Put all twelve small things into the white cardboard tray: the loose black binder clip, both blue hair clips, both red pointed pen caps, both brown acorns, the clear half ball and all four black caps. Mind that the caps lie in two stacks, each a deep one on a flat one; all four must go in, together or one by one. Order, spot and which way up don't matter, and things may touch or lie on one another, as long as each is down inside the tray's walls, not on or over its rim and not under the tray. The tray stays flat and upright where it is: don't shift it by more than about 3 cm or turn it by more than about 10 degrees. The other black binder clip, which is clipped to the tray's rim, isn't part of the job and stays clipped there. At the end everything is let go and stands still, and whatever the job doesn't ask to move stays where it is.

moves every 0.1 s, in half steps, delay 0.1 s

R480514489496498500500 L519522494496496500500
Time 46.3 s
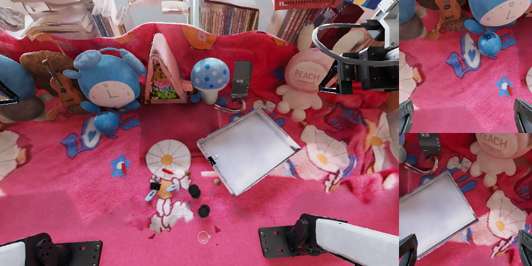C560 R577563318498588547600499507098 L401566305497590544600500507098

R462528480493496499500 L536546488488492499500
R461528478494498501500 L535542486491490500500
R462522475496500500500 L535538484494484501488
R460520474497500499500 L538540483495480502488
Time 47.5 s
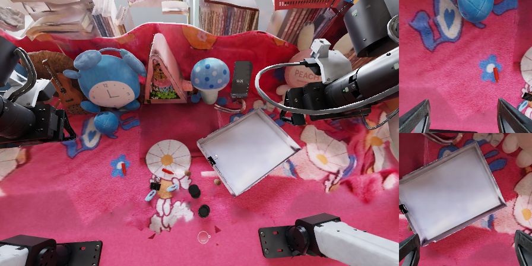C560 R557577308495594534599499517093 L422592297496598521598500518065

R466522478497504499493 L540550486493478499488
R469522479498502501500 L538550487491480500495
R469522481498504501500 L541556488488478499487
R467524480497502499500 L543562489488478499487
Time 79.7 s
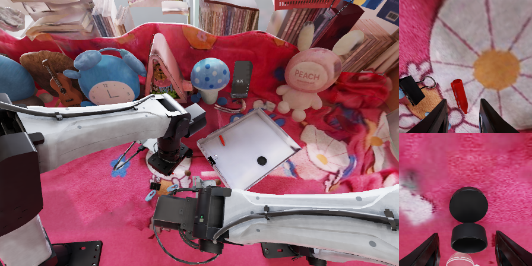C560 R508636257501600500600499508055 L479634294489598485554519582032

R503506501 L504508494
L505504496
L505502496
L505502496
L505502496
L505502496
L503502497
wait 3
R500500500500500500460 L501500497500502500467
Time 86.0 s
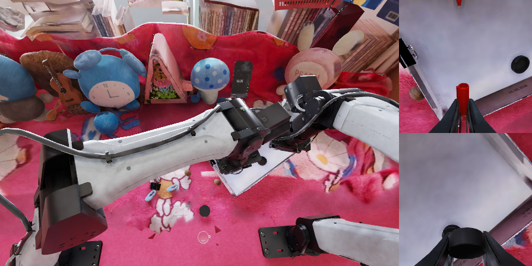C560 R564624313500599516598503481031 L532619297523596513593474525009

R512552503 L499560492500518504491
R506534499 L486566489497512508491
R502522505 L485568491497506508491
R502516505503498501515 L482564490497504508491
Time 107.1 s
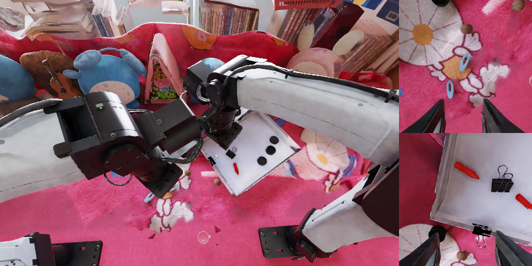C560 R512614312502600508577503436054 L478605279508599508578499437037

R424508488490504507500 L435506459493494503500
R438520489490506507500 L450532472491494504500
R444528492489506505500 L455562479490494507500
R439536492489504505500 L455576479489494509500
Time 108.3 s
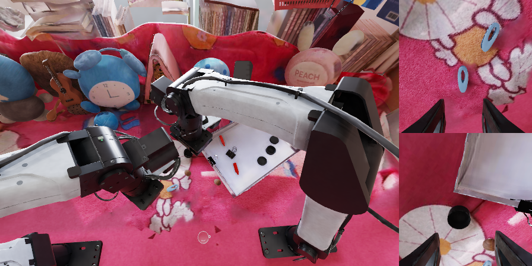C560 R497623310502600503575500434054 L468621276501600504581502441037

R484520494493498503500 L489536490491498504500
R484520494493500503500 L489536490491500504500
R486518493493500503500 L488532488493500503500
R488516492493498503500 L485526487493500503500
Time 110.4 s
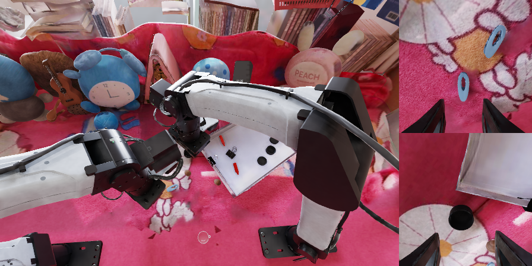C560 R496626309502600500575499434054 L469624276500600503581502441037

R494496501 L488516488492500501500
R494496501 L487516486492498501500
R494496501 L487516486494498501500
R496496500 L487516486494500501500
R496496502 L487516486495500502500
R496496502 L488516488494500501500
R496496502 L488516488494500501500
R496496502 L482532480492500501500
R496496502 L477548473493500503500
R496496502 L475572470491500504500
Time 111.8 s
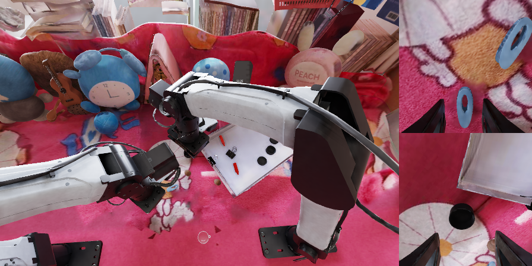C560 R495626309501600499575499434054 L467636275499600502581502441037

R487528506 L487518482492500501500
R490526502 L490514483494500501500
R494520501 L491512484494500501500
R497520499 L491510484494500501500
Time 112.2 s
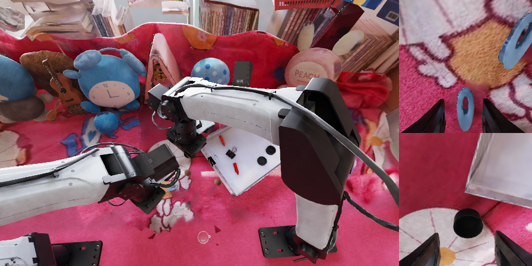C560 R493630310500600500576500435054 L467636275499600502581502441037

R503524497 L493510485494500501500
R506528493 L494508487494500501500
R509532491 L494506487494500501500
R511532491 L495506489494500501500
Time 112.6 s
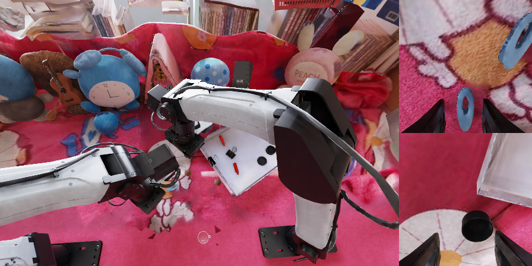C560 R492632311499600501576501435054 L467636275499600502581502441037

R511526491 L498506490494500501500
R511518491 L498506490494500501500
R509514491 L499504492
R509512491 L499504492
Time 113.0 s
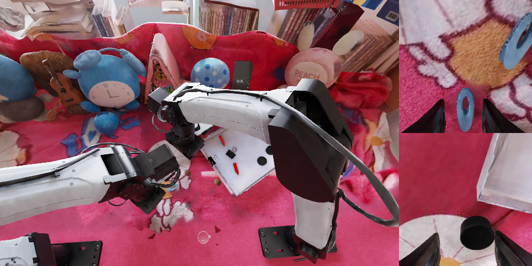C560 R492634311499600500576501435054 L467636275499600502581502441037

R509512491 L499504492
R509514491 L499504492
R509512491 L499504492
R509512491 L499504492
R509512491 L499504492
R509512491 L499504494
R509512491 L498504495
R506510493 L498504496
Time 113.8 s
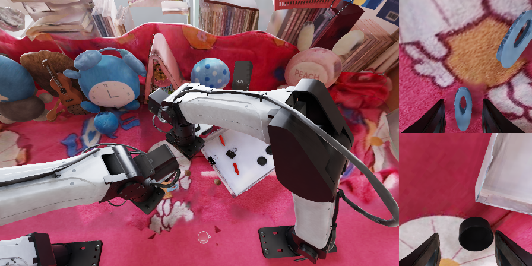C560 R493635310500600500576500434054 L467636274500600501581501441037

R503506497 L497504497
R501504497 L497502497
L497502497
L497502497
L497502497
L497502497
L497502499
L497504497
L497504499
L497502499
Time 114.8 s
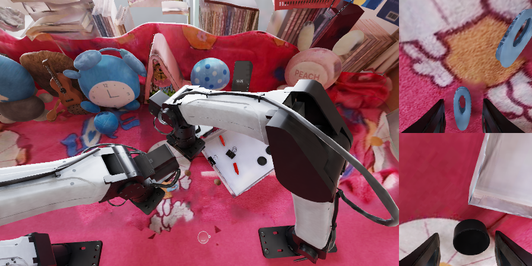C560 R493636309501600499575499434054 L467636274500600500581500441037

L497502499
L497502499
L497502499
L497502499
R500500500501500502460 L497502499498500501462
R500500500501500502460 L497502499500500500462
R502498499498498501467 L497504499500500500487
R502498499498500501471 L497502499500500500487
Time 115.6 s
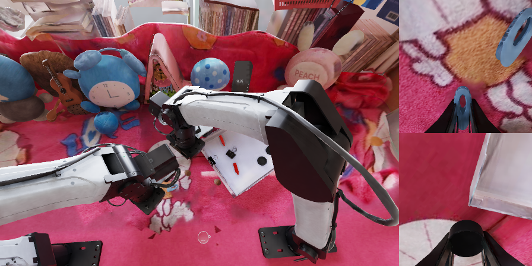C560 R493636310501600499575499434030 L467636274500600500581500441014

R502498499500500500471 L497502499501500502487
R503498501500500500471
hold
hold
hold
L497504499
hold
L497502499
L497502497
L497502499
L499502498
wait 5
L497502499
L497502499
L497502499
L497502499
L497502499
L497502499
L497502499
L497502499
L497502499
L497502497
L497502497
R500458500 L502456499
R500418500 L505410502501500497490
R504386514504500505490 L547382522509504487490
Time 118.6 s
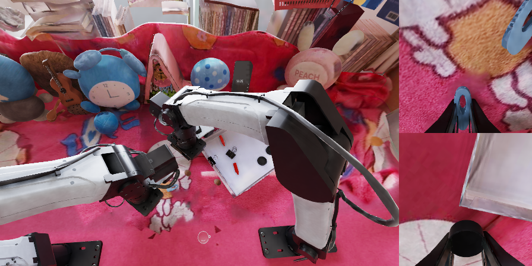C560 R497634306507600494575491435030 L463634271492599494581503441014

R496362535512500517490 L591372542521508473490
R516382541514500516490 L607402542520510471490
R533414544513500514490 L601438533518510477490
R545442541509500509490 L595464530514508483490
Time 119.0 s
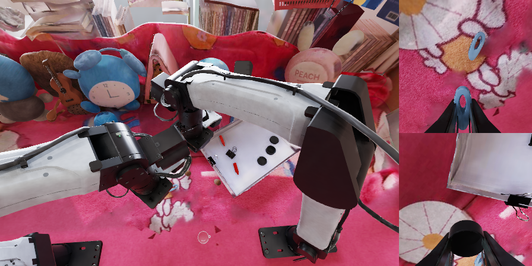C560 R500618310502600497575496434030 L477619277503600502578499438014

R533460529507498506490 L568476520508506490490
R544472524504498505490 L575474525510506484490
R555482524504496505490 L587474531513506481490
R567482531504498505490 L603476533515508480490
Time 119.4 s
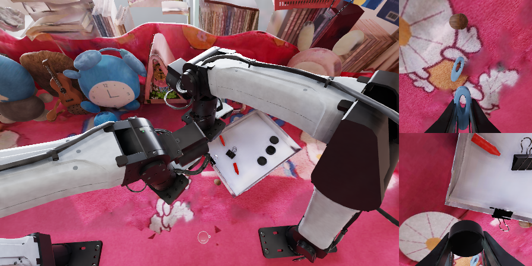C560 R508616313502600496575496434030 L487619280507600504576498435014

R547480527506498504490 L579476524510506484490
R541482528507496506490 L579476524511506486490
R547486527507496506490 L588472528514508483490
R561486532506498504490 L603472533515510480490
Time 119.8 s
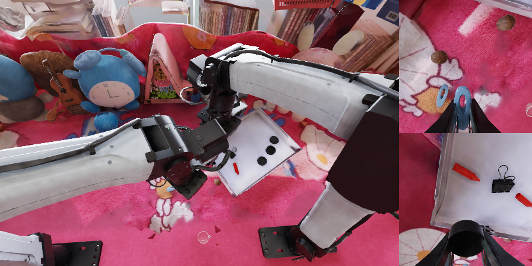C560 R518616316502600495575495434030 L498619283512599507573496432014

R545482528509498505490 L577474524512508483490
R544482529509496505490 L578474526512508483490
R548484529508496503490 L585472527512510483490
R561486534508496503490 L602472531513512481490
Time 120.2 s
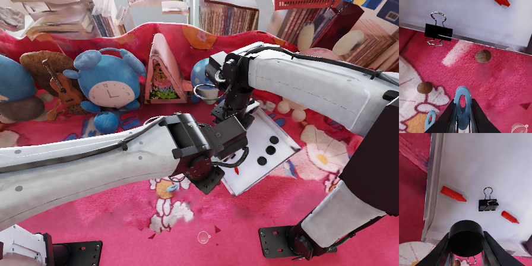C560 R527616318502600495575496434030 L509619286517598509571494430014

R544486529508496503490 L580474521512510483490
R548484529508496503490 L580474521512510483490
R553486531508496503490 L588472524512510483490
R568486535508498503490 L604472530513512481490
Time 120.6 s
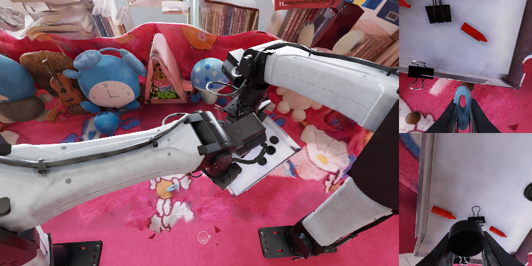C560 R536617321501600495575496434030 L521619290523597512568493427014

R548486529508496503490 L577476520510510484490
R551492530510494502490 L574490517510510484490
R559500533510494502490 L581498518511512482490
R570504534507496501490 L591508521511512482490
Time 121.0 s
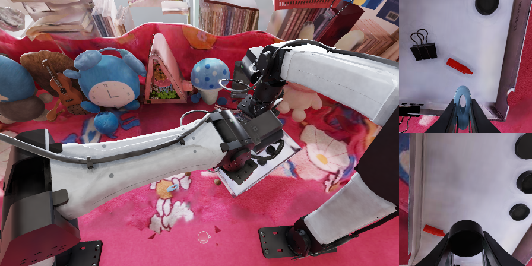C560 R546618325500600496575497434030 L532621294529595514565492425014

R560526530507496501490 L569528511509512487490
R545548526507494501490 L553542507508510488490
R536562517 L538544502507508490490
R525562513 L520542495503506497490
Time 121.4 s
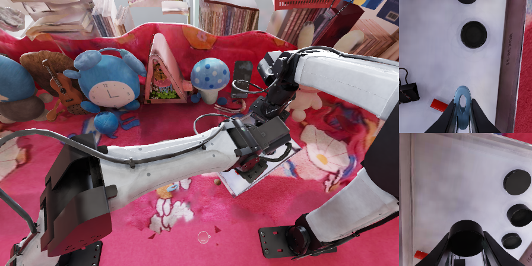C560 R554624328499600500575501434030 L541628297536592517562491422014

R513564509 L507542490
R505552506 L507524490500504500515
R504538505 L508510490501504497515
R504522509499502498515 L509498491501504497511
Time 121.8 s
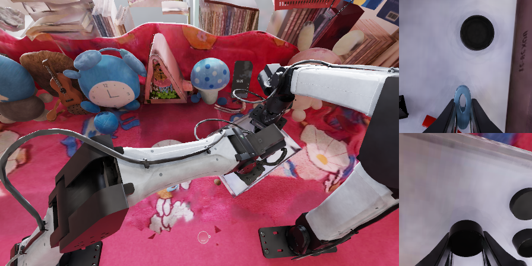C560 R556633328499600499576500435030 L541634297535592517562491422027

R502514510500502500515 L507496490
R502508510500502500513 L509464491
R502506510 L509434491
R502504510 L515418495502504495500
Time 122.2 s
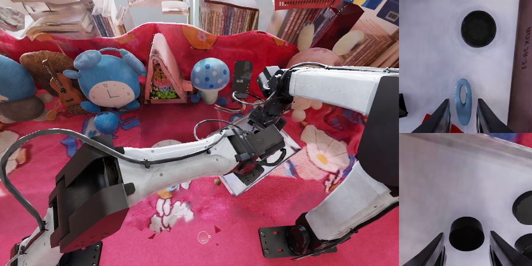C560 R556634328499600499576500435044 L539634296530594515563492422027

R505460511499500498500 L511380500504504489500
R505414511501498497500 L494356496503504492500
R497390523509490500500 L477362497505504491500
R491380537519482503500 L473368503508504483500
